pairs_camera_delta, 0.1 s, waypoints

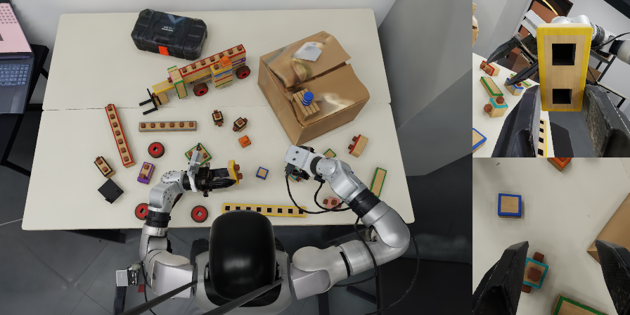R 162 4 973, -49 -16 86, 37 -93 4, 55. L -10 52 894, 96 -11 -25, -11 67 -74, 31. Camera 1034, -1 -32 -95

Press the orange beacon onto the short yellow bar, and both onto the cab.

R: position x=-39 y=-9 z=+20 rotation rx=+1.4 ry=-5.0 rz=+15.1 grip=+1 | L: position x=+0 y=-1 z=+0 rotation rx=-0.4 ry=-0.5 rz=+0.1 grip=-31
